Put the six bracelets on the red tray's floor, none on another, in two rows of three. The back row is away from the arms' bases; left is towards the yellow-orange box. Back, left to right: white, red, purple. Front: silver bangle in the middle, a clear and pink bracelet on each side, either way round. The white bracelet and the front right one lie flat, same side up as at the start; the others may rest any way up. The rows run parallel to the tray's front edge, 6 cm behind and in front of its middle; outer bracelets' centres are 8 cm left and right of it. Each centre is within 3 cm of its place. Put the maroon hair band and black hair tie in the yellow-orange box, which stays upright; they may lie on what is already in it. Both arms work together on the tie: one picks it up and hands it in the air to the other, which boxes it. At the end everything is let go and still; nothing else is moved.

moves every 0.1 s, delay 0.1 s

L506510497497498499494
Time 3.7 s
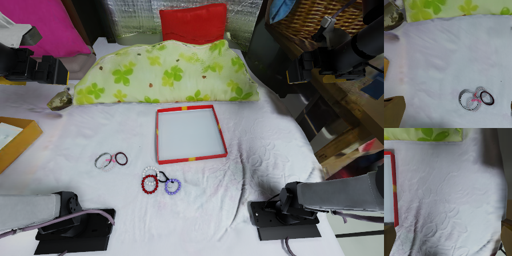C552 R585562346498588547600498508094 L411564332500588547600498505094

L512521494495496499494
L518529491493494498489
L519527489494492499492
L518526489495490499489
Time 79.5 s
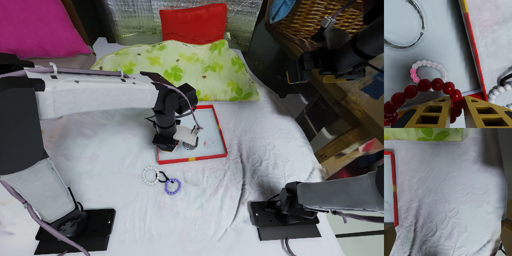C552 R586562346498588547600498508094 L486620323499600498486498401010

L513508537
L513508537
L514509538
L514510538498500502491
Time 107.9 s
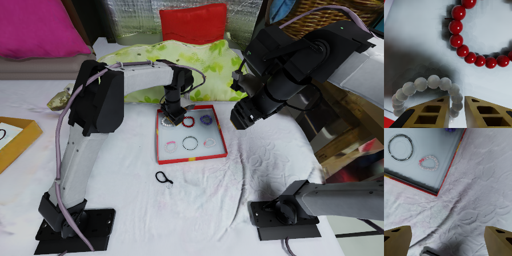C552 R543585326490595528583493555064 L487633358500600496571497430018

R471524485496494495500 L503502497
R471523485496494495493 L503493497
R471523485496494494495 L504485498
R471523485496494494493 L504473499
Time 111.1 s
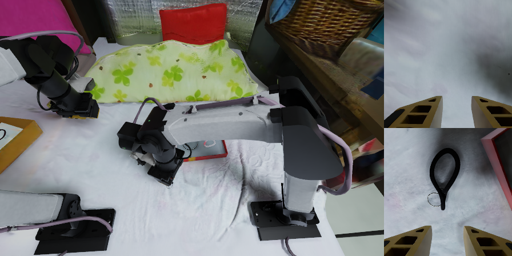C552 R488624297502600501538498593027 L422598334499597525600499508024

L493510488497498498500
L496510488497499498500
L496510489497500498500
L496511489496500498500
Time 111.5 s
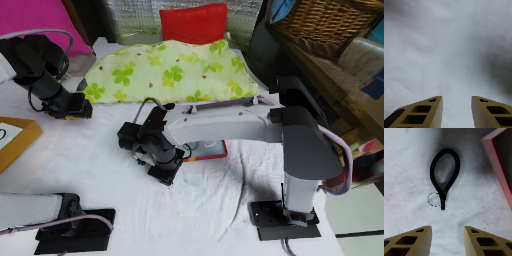C552 R488624297502600501538498593027 L418597332498597526599499513024

L497511489496500498500
L500512491496501498500
L503512492496501498500
L504513492496502498500
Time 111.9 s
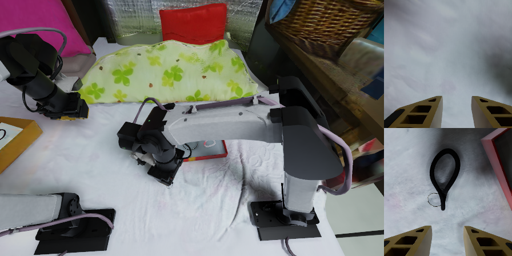C552 R488624297502600501538498593027 L416597331497596526599499515024

L504513492496502499500
L504513492496502499500
L504513492496502499500
L503510495497502499500
L503505498
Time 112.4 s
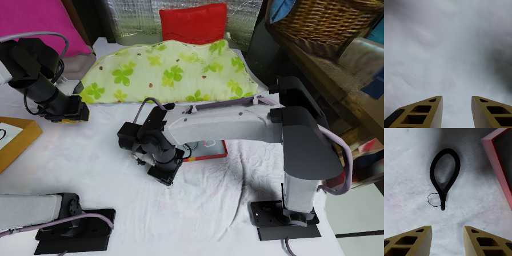C552 R488624297502600501538498593027 L416599330498597524599498515024

L502503500
L502502500
hold
hold
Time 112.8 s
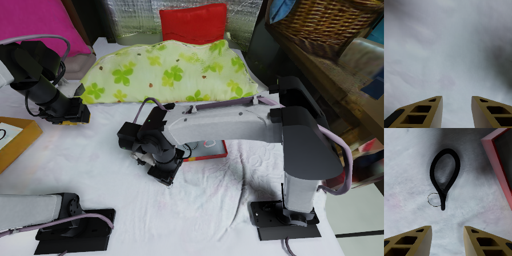C552 R488624297502600501538498593027 L417600329499597522599498514024

hold
hold
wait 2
R498513497
R497525495500501500500
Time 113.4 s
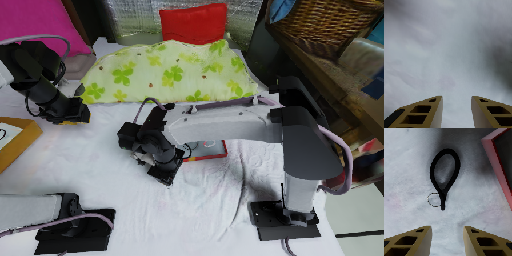C552 R488624297501600501538498593027 L417600329499597523599498514024

R501533493
R505534494499501496500
R505527496499502497500
R504522498499502497500
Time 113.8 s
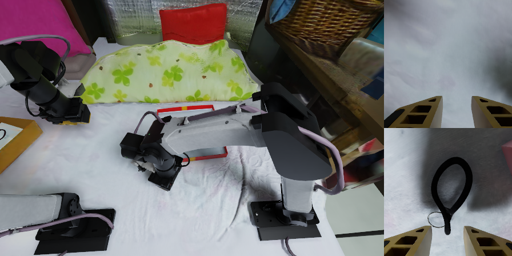C552 R487634296501600501536498593027 L417600329499597523599498514024

R504514498499502497500
R504509498499502498500
R503505498
R502504498
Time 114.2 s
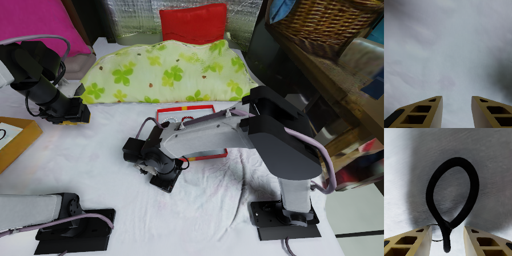C552 R488638296503600501537498593027 L417600329499597523599498514024

R502504499
R503504498
R503504498500502499473
R502505498500502499473
R504505499500502498491
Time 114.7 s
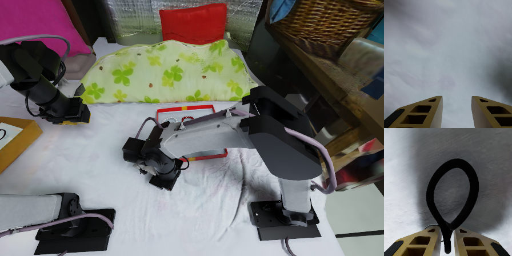C552 R487638296502600501537499593009 L417600329499597523599498514024

R504505499500502498491
R504505499500501498491
R504505499
R498491500500501501491
R493478502501501505491
R494469501501501504491
R494460501501501504491
R493453502501501504491
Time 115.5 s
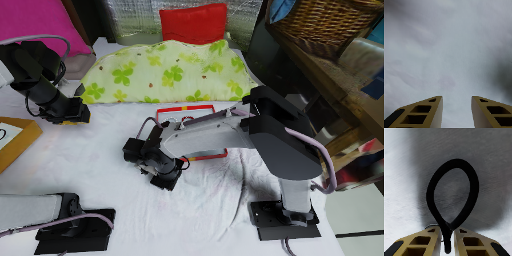C552 R489637295506600500537498593009 L417600329499597523599498514024

R491451502502501505491
R490460502502501507491
R489471503502501507491
R490477502502501507491
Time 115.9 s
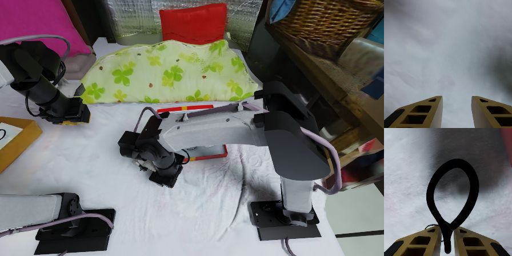C552 R490629295508600499537498593009 L417600329499597523599498514024

R490479502502501506491
R490479502502501506491
R490479502502501506491
R492482502502501506491
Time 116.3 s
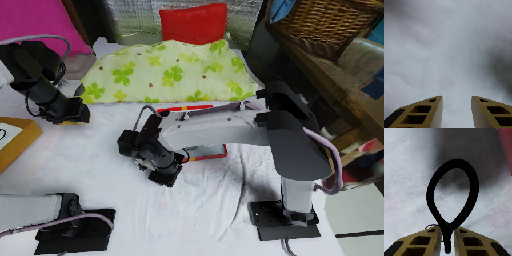C552 R489628295506600500537498593009 L417600329499597523599498514024

R495488501501501504491
R498494501
hold
hold
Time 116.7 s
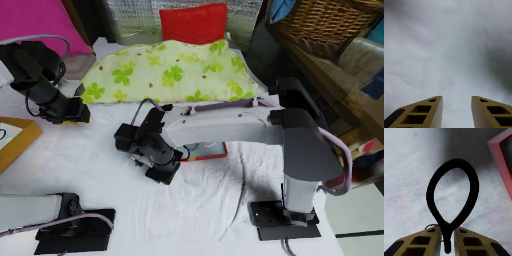C552 R487624296502600501538499592009 L417600329499597523599498514024

hold
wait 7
R499494503500503506491
R497486505500507512491
R496481509500510516491
